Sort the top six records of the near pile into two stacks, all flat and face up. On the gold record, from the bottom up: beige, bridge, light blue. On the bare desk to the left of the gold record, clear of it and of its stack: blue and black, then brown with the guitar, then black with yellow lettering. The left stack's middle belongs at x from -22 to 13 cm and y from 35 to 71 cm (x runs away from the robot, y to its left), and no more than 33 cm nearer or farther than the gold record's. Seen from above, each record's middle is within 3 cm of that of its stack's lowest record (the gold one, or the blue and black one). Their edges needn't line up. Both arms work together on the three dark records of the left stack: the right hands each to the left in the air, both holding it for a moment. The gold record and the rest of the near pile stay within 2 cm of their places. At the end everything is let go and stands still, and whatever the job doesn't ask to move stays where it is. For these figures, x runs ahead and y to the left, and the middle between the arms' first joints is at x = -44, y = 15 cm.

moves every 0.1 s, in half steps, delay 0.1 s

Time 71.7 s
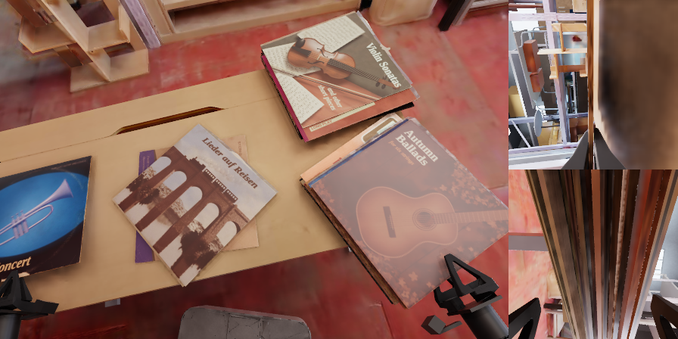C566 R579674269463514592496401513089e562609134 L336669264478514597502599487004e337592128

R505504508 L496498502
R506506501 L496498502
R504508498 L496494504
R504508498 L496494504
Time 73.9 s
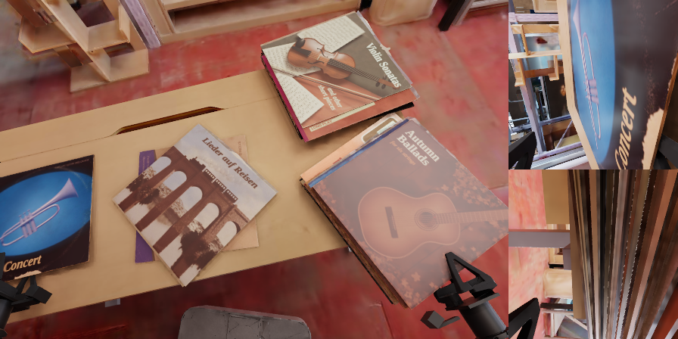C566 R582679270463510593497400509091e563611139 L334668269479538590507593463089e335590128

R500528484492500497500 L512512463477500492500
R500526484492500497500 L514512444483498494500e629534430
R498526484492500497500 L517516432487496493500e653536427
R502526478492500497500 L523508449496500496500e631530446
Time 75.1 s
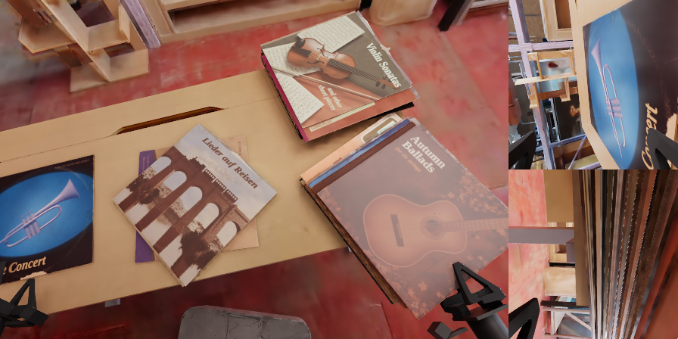C566 R584679265464510593497400509091e564609136 L346659263492533594501594467089e371599114

R504526465492498497500 L506514495e551520503
R504526465492498497500 L501512494e565526505
R504526465492498497500 L501510494
R505514467492500497500 L510512495
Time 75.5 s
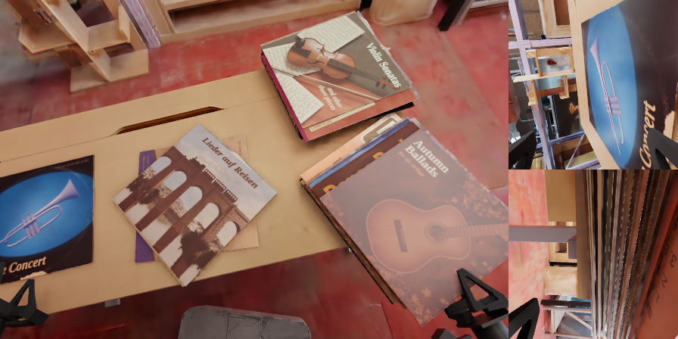C566 R585679262464509593497400509091e565608135 L346660263491534594502594466089e379602114

R503502470492500497500 L502506498e543518507
R499486474492498499500 L494502497e555522510
R496472484 L498502496
R495468494 L510504503
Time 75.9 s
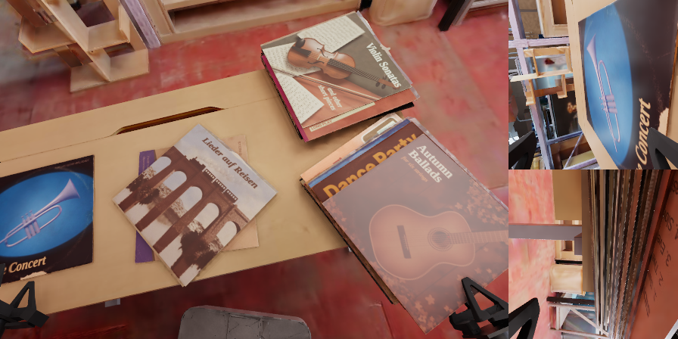C566 R586679257464515592496401514091e565605131 L345660262491535593502594465089e384604115

R496466500508498503500
R498462504515500506500 L494498501e533514509
R501464506517500506500 Le537514510
R501476506510500503500
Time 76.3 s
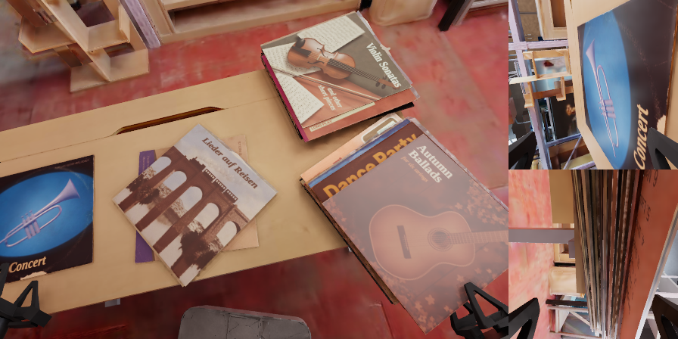C566 R585675255463511592497401511091e565603128 L346660262492535593502593465089e387605115

R499480506508500503500 L506504497
R498480502510500503500
R498474502513500505500
R498476502513500505500 Le519508506
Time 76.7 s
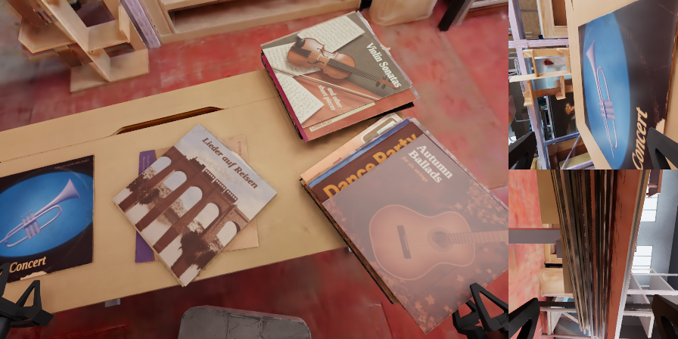C566 R586672255463506593499400506091e565603128 L347661262492535593503594465089e391606116

R498478504511500505500e484514502 Le519508506
R498486504506500503500e484514502
R499490506506500501500
R499490506
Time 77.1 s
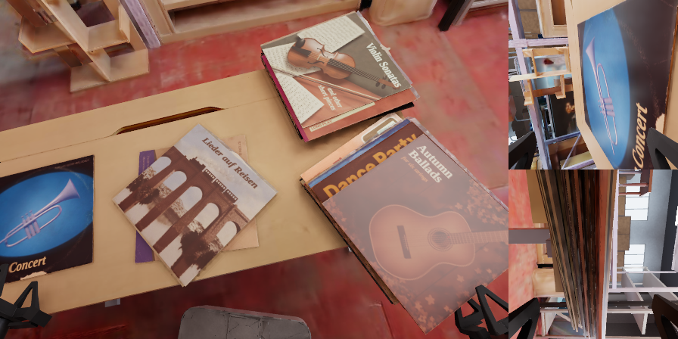C566 R586669255464501593501400502091e563604128 L346661262491536593502593465089e392607116

R501488506
R499488508
R499492506
R498494504
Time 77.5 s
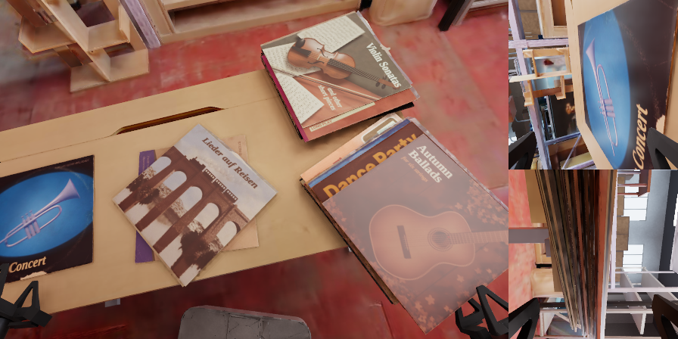C566 R587669255463500593500400501091e563605128 L346661262492535593502594465089e392607117

R500496502
hold
hold
R498500500500500500460
R498500502500500500460
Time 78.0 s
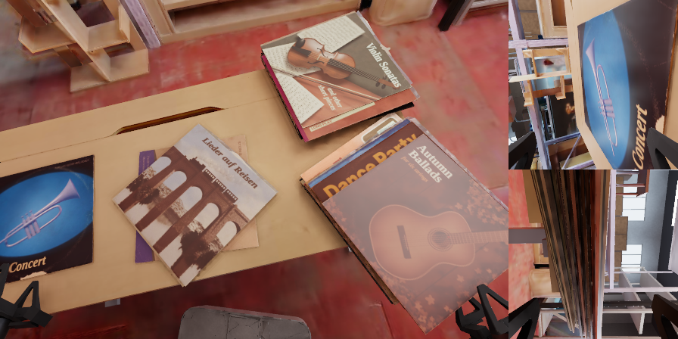C566 R587669256463500593501400500084e563605128 L347661262492536593502593465089e393607117

R498500502500500500460
R500500502500500500460
R500500502500500500460
R500500500500500500476
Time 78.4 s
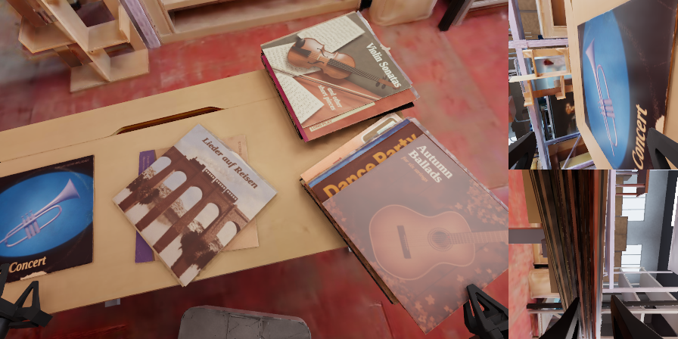C566 R586668256463499593501400500014e563605129 L347661262492536593502593465089e393607117

hold
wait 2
R500492500 L512498501502504500500
R500482500 L526496499504508498500
R490468501 L550494497506518497500
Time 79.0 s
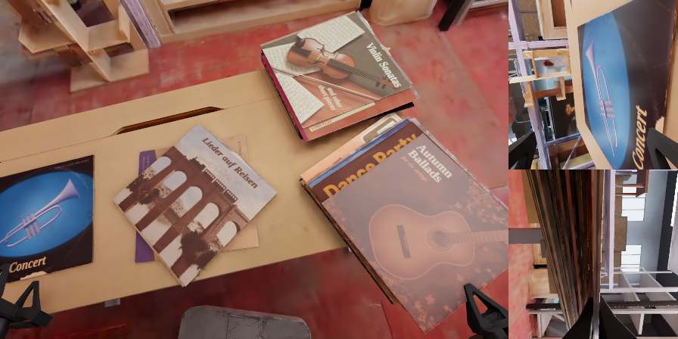C566 R586668256463500593501400500004e563604128 L348661262493535593502594465089e392607116

R484458498 L570494493508524497500
R484460498 L557496490506520497500
R470462499 L553496490506518497500
R456466501e469502473 L566492493508522497500
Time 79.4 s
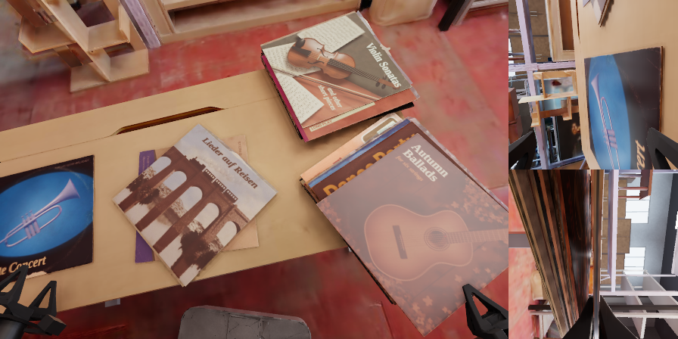C566 R583663256462503593499400503004e562602124 L359660262506530595500595470089e391605114

R444460500504500504497e463506472 L575492490508526497500
R434464499507498505497 L573492490508526497500e491490493
R428472500504498504497 L571492490508526497500e491494495
R428474502 L572492492510524497500
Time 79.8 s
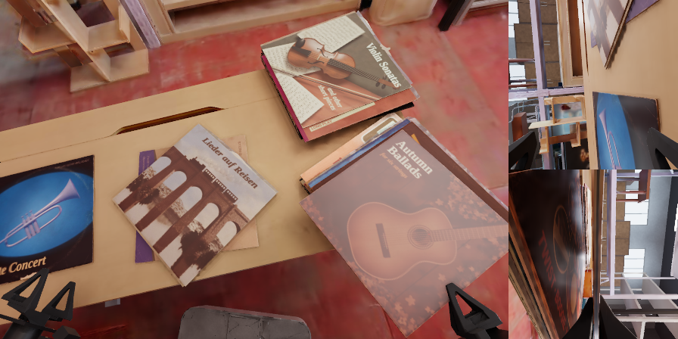C566 R572659256461502592500400503004e557602119 L374659261523524594498597476089e389603113

R428474500 L576492492510524495500
R426470500506498503497e451512477 L571492490508526497500
R426474502506498503497e448516479 L569494489508526497500
R426476502507500505497 L571494490508526497500e487504505
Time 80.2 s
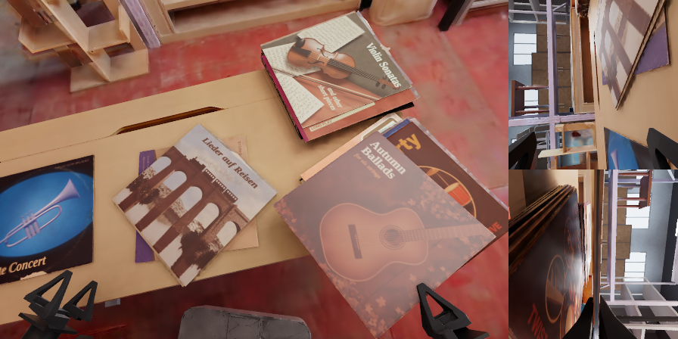C566 R558656256460503592499400503004e551603115 L389656260539517590497599483089e387603113

R424476504504500504497 L571494490508526497500e489506507
R426476502 L572492492510524497500
R428478502504498502497e446514486 L574490496510524495500
R426482502504498504497e440518488 L572490496510526497500
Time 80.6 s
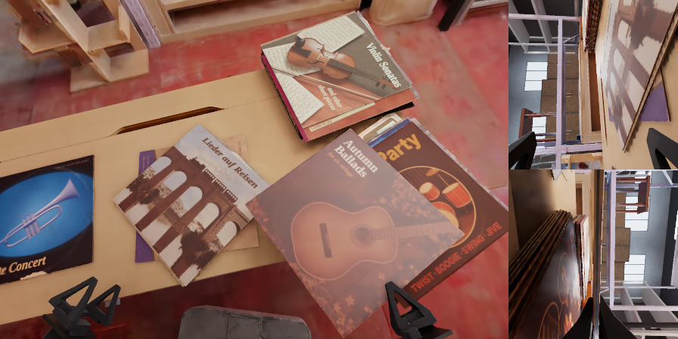C566 R543654256459503591499400503004e543604112 L404655257555511583497599489089e384603114

R424486502505500506497 L570490497510524497500
R426478506506500503497 L570490497510524497500
R424480506506498501497 L568490499510524497500
R426480504506498503497 L566492499510524497500e451518531
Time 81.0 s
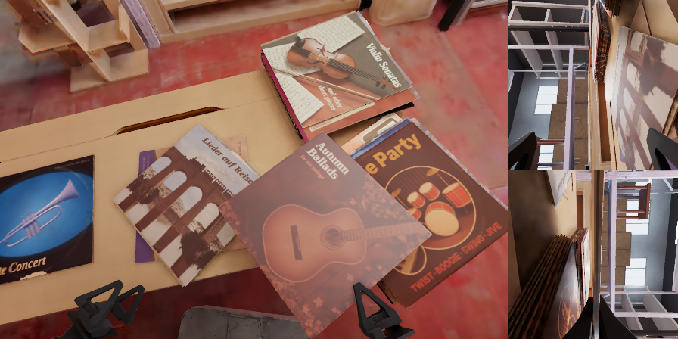C566 R528654256457503590500400503004e533607110 L419654256568505573498600495089e380606118

R430482503504500504497e453510493 L557492508508518497500e455518533
R428482504e451510493 L550494515504512500500
R426482504506500503497 L544494519504508500500
R426480504506498503497 L543492526504504500500e491524529
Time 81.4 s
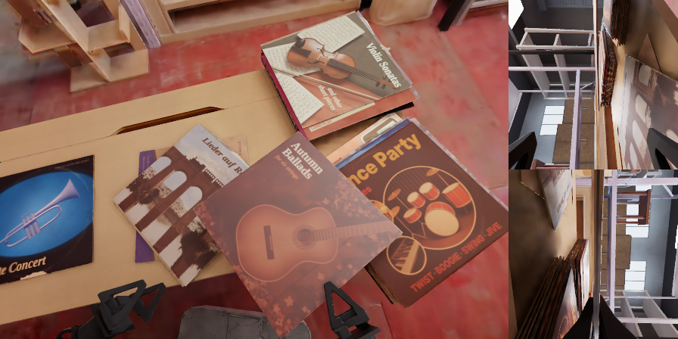C566 R514653257457503590499400503004e526608109 L431653257576501565500600499089e374610123

R424482502504498504497 L543494530e493524531
R432480505504500504497 L533494531
R458480506506502503497 L514494523
R466484506506500503497 L514494519
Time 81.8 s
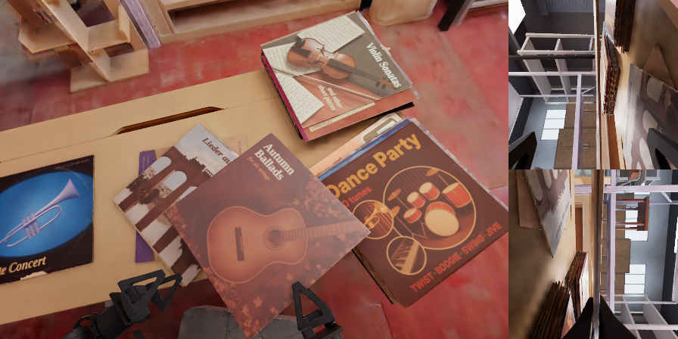C566 R499653256455503589500400503004e520609108 L439652262577500563499600501089e375614128

R466484506 L518496516
R464482506 L522496516e500512516
R468482505 L518494516e496512517
R472482505 L511496513
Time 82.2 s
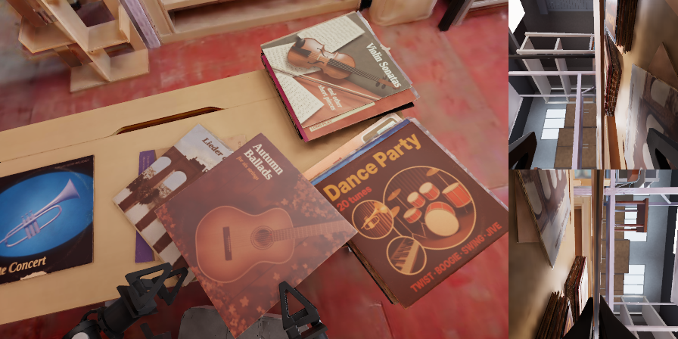C566 R493653256455503589500400503004e517609108 L442651265577500564500600501089e376616130

R483484506e506500501 L505500510
R490484505e514500502 L503500506
R493482507 L504498504
R488484503 L507498505
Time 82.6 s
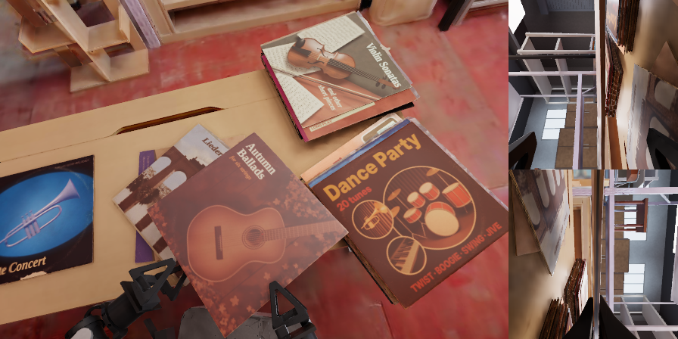C566 R490653257456502590500400503004e516609108 L444651266577500564499600501089e376617132

R484484504 L507498507
R482484504 L507498507
R490484505 L505498506
R497484506e512502503 L504500502e490502505
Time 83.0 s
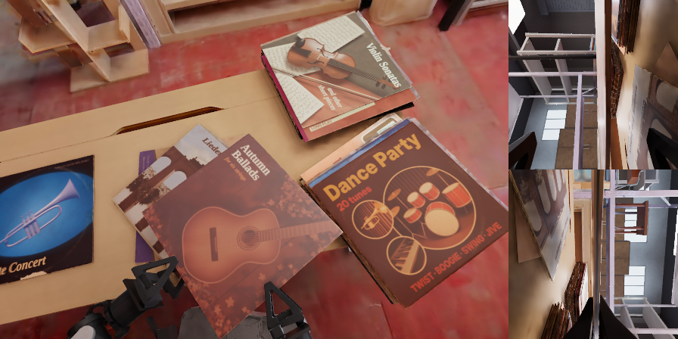C566 R487653256455503589500400503004e517609108 L445651267577500563499600501089e376618133

R501484506e514500502 Le488500505
R498484504
R500486502 L496500500
R500486502 L496500500
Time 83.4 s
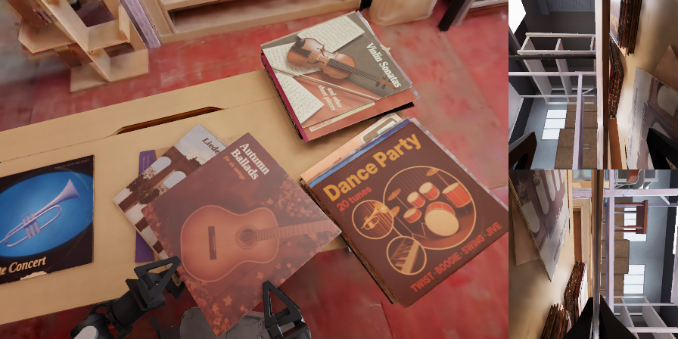C566 R487652257456502590500400502004e517609108 L446651267577500564500600501089e376618133

R500486502
R500492502
R500496502
hold
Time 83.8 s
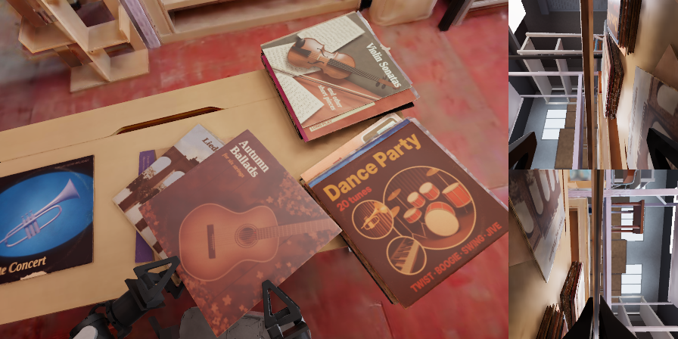C566 R487651257456500590501400501004e517609108 L446651267577500564500600501089e375618133

hold
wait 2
L500498500500500500460
L500498500500502500460
L500500500500502500460
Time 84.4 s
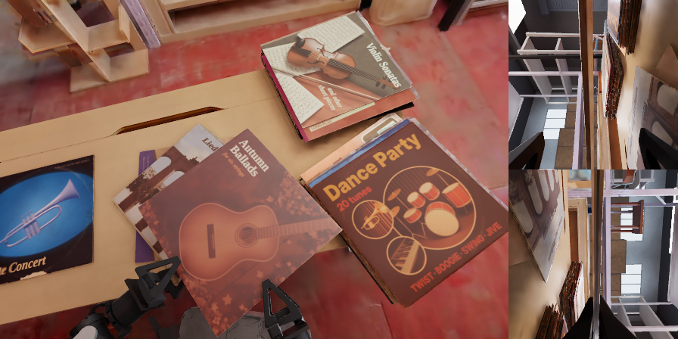C566 R487651257456500590501400500004e518609108 L445651267577500564500600501066e375618133

L500502500500500500460
L500500502500500500461
L502498500500500500476
L500500500
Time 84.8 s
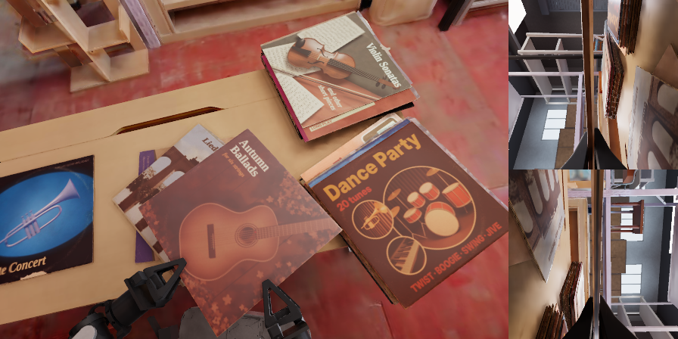C566 R487651257456500590501400501004e518609108 L445651267577499563500600501004e375618133

hold
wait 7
R500500498500498500540
R502500496500498500540
R501504494498498498540
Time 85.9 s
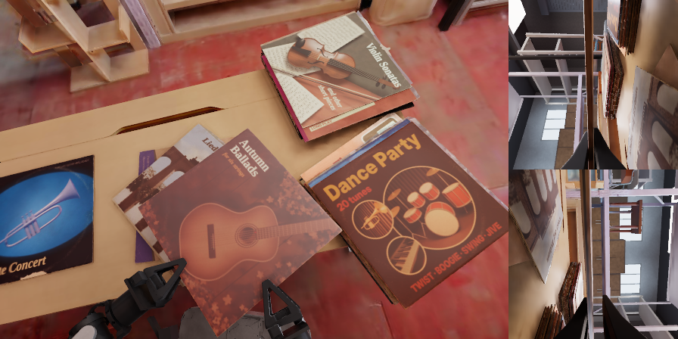C566 R487650257455499589502400500022e518609108 L445652267577501563499600500004e375618133

R501508494498500496540 L500494502
R512510485496500496540 L488492501502496496497
R524514477496500496531e533480486 L474492501502492496497
R545520465494500497514e548470481 L448496500500484496497
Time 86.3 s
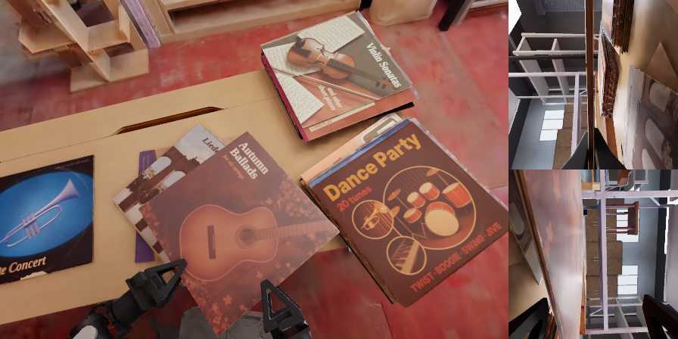C566 R487648257455497589503400498081e520608108 L444653268577502564498600500004e375618133

R558528460493500495500 L430500499500478498497e485474471
R556528464491500495500 L437500495500480498497e483476474
R555532468491500495500 L439500494500482498497
R562534473491500495500 L433500495500482498497
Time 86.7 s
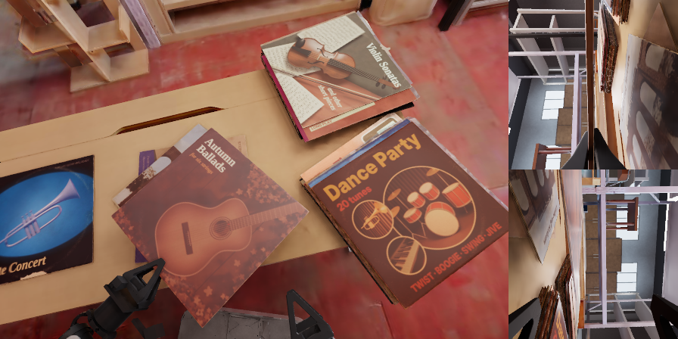C566 R499648252456498590502400498089e527603105 L432654267568502574498600499004e373614128

R569538472489500495500e546476493 L422498500500478496497
R550532481491500495500e536482496 L450496499500484496497
R546532481491500495500 L455498497502486496497
R558534482491502495500 L445498498502482496497
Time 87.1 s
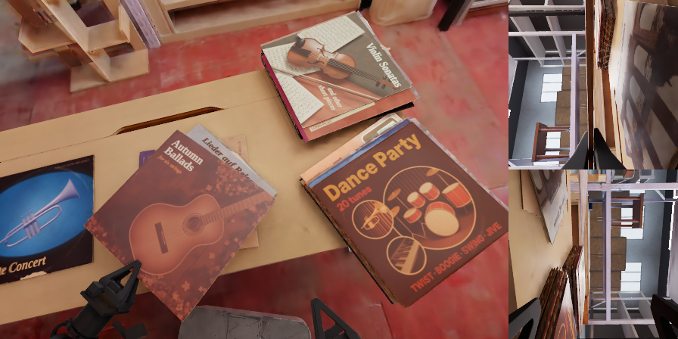C566 R510652249456500590500400501089e534600104 L419655267559503581497600499004e373611124

R570538478489502495500 L425500498502476498497
R552534480491500495500 L444500500500482498497e500488486
R550532483491500495500 L453504493500486496497e500488486
R558534482491500495500 L445504494500484498497
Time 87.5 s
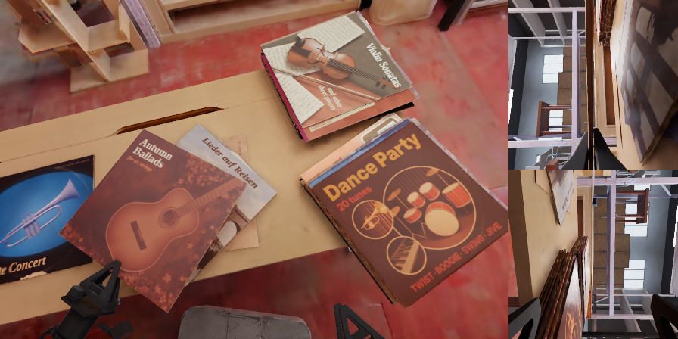C566 R521655246457503590499400503089e538598104 L407656267548502588498600499004e375608121

R570536478489500495500 L425502498500478500497
R556534482489502495500e496498496 L444498500500482498497
R550530483491500495500e490502497 L451500497502486496497
R556534480492502497500 L443502496502484498497
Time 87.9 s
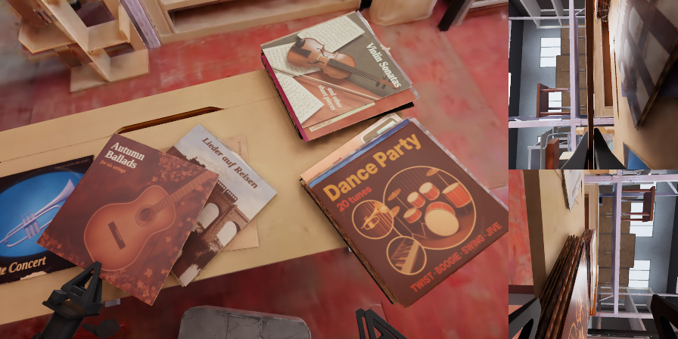C566 R533658244457506590498400506089e542597104 L395657267538503593498600498004e377607119

R566540477489502495500 L423504498500478498497e539500490
R552534482491502495500 L444500500502482498497e542504494
R555526486493502495500e492508503 L451502497502482496497
R560530481491500495500e487514505 L449504495500482496497
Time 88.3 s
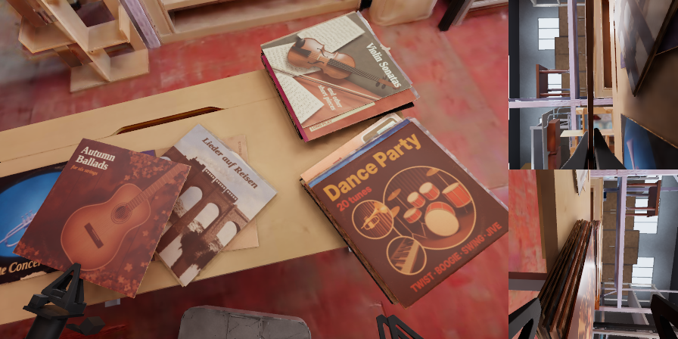C566 R543661242458509590497400508089e542597105 L383658266527503596498600498004e381607118

R568538479491502495500 L425502498500478498497
R548534483492504497500 L441498498502484500497
R548532493492502497500 L449502497502484500497e528508503
R556528500494502497500 L443502498502482498497e533510505
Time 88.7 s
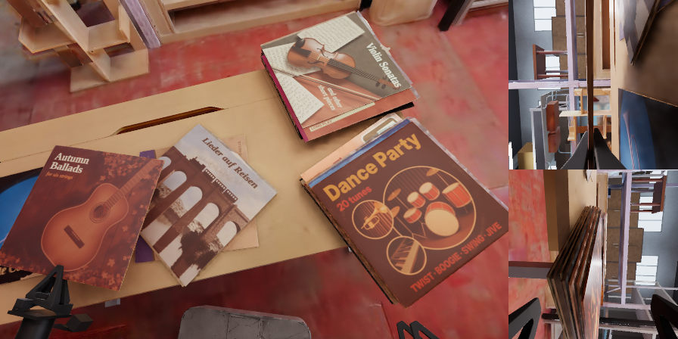C566 R553665239459511591497401511089e542599106 L371659266515503599498600497004e384607118

R571532504493502495500e517520526 L425502498502476498497
R553526502493502495500e504516518 L446500502502484498497
R544526515496502496500 L450498503502486500497
R545530527494502497500 L438498503502482500497
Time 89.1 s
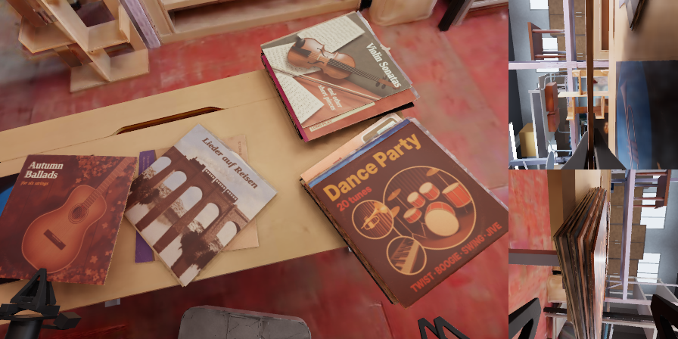C566 R565667241461512591496401512089e545601110 L360660265504504600499600497004e389609118

R554536538494504497500 L424500502502476500497
R541522528496502496500 L444498502502482500497
R540518534 L452502503502486498497
R540526540496502498500 L442504502502484498497
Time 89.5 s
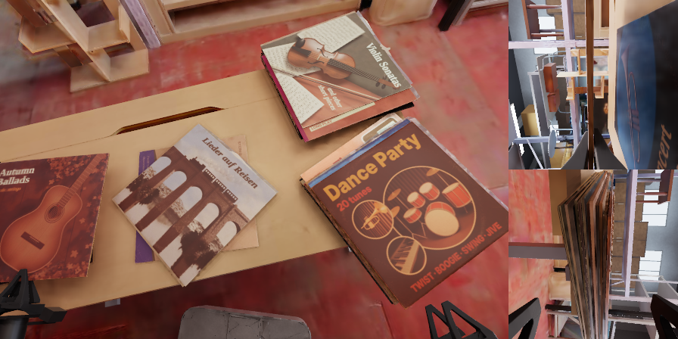C566 R571671247462513591496401512089e549606117 L348661264491504600499600496004e390610120

R547530545496504496500e539512546 L430504501500480498497
R530520557496504496500e541510546 L440506502498482500497
R520516554495500494500 L464510504496488498497
R517514542496500496500 L476512505496492496497
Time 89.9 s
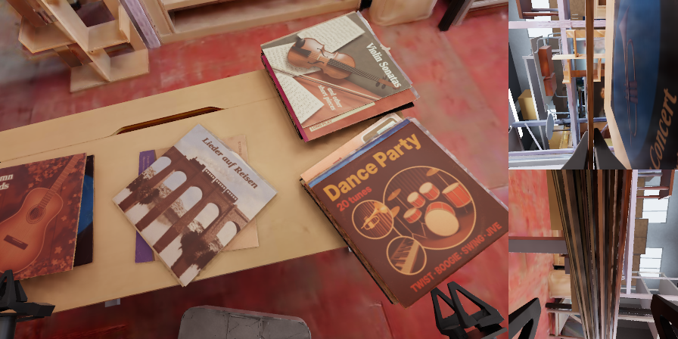C566 R577673257463513592497401513089e554609125 L337663264481506598500600494004e391612122

R512514537 L486510503496496496497
R507514527496502496500e522498522 L490506503496498498497
R500516520494500497500e526492515 L494506503
R503516514494500497500 L498504502498498500497
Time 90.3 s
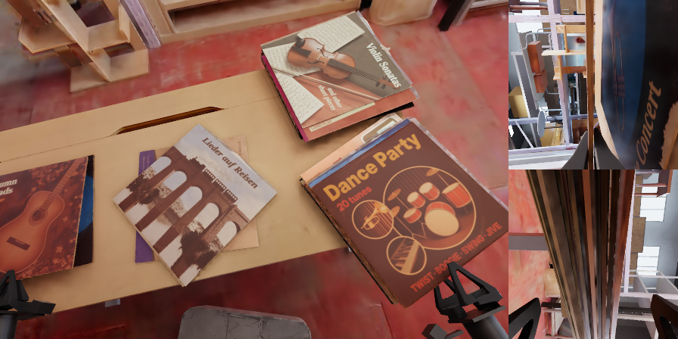C566 R578673265463512592497401511089e557611131 L335667264479511597502599489004e391613123

R509512511496500496500 L498502502
R507512511 L498498504500500500497
R505514510494500497500e517494510 L501498506500500498497e490500499
R505514510494500497500e519492510 L501502506498500498497
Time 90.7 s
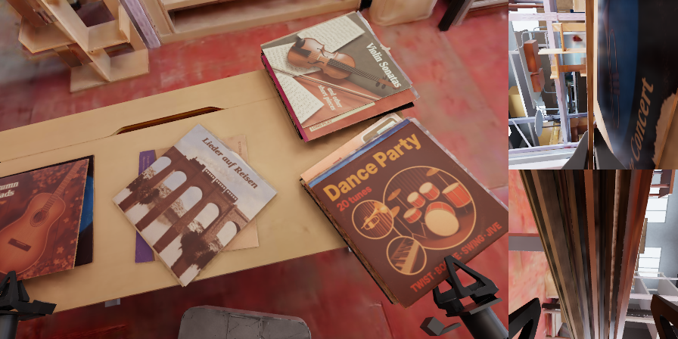C566 R578673268463512592497401511089e559611133 L335668263478513597502599487004e391613123

R505516508494500497500 L498500504
R506514503 L498496502
R506514497 L498496500
R505516493496500496500 L498496502
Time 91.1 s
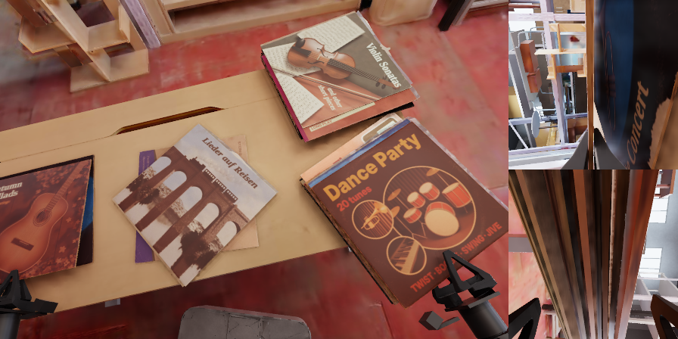C566 R578673270463512592497401512089e561610135 L335669264478515596503599486004e390613123

R503516494496500496500 L498496502
R505516493494502497500 L498496502
R505514493494502497500
R501512494
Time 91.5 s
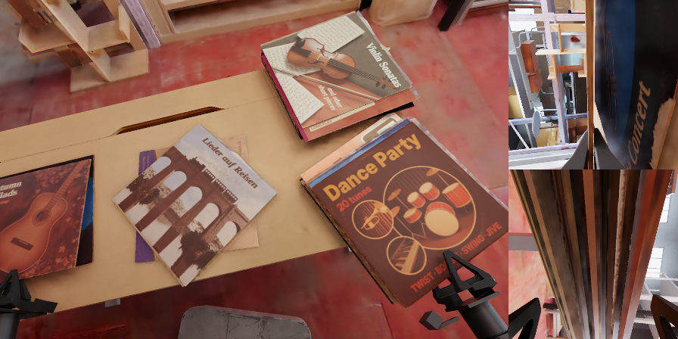C566 R578674270463513592497401513089e561610135 L335668264478514597503599486004e390613123

R500508496
R500504498
R500504498
hold
hold
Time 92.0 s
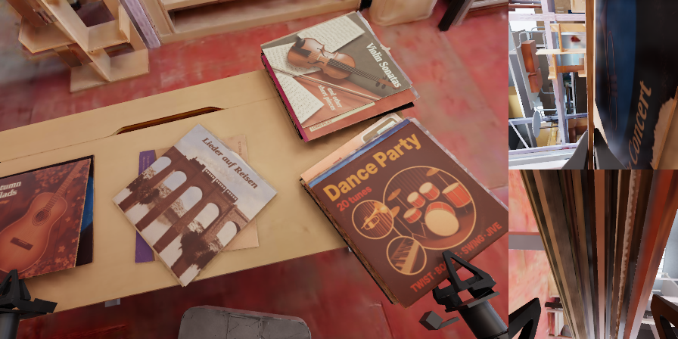C566 R578674270464514592496401514089e561610135 L335668264478514597503599486004e390613123

hold
R500518502 L500500502494500499540
R500536504 L498500504492500499540
R501548506 L499502506488500497540
R499542512 L496506504484500498540
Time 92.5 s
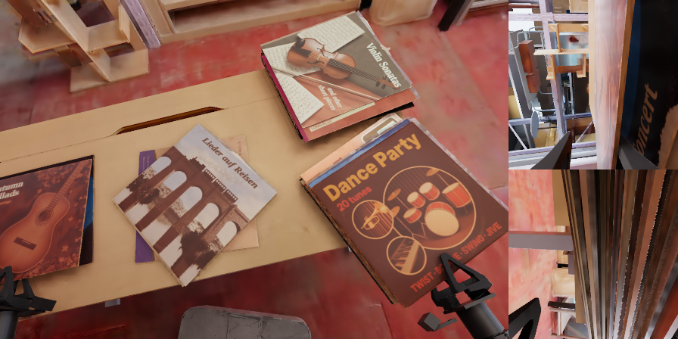C566 R579679269464515592496401515089e561611136 L335667265478516596504599484039e389613123

R506532497e508504517 L496506504479500496540
R510530479e512492501 L497502506479502496531
R507530473492498497500 L497504506479500496514
R505530475492498497500 L497506506477500496500e499506506
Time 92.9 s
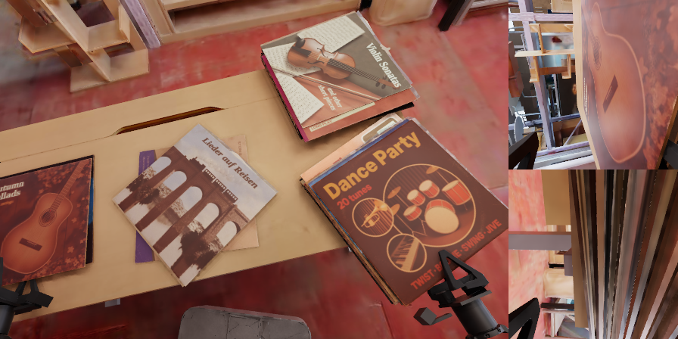C566 R579680271464510593497400509091e561613139 L335668267479529593506596472087e387613124

R502528482492500497500 L497506508479500496500e501508508
R500528484492500497500 L497504506479500496500
R500528484492500497500 L506506495479500496500
R500528484492500497500 L508504481479500496500
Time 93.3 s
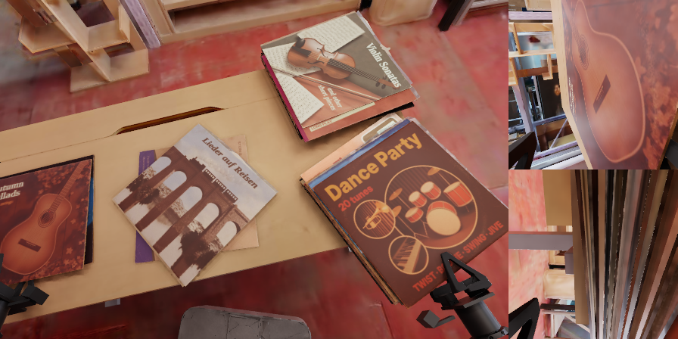C566 R580680270463510593497400509091e562612139 L334669268480542588509591459089e386613124

R500526486492500497500 L508504463486500498500
R500526486492500497500 L509508449490500497500e531478473
R504526477492500497500 L512506459496504498500e534484478
R505526473492500497500 L522500478502506500500
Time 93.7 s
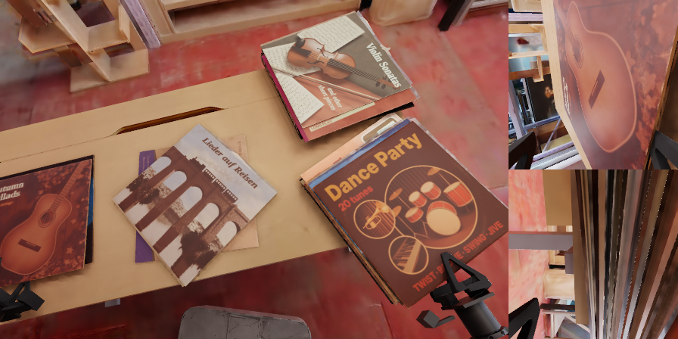C566 R580680270463510593497400509091e562612139 L335667264481547586510588454089e386611121

R507526467492500497500 L542482500510514501500
R506526465492500497500 L553470504516520502500
R506526465492500497500 L546478501512518503500
R507526467492500497500 L531494493504512504500
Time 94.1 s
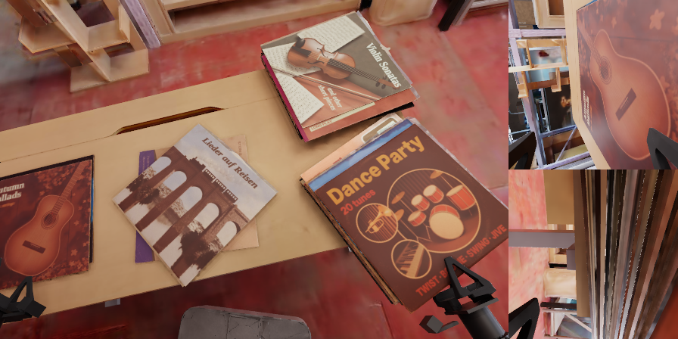C566 R581680268464510593497400509091e563611138 L342660265489536593505593464089e389609119

R507526467492500499500 L513506493e518500498
R507526467492498499500 L507512493e520504502
R506526465492498497500 L503514492
R506526465492500497500 L501512494
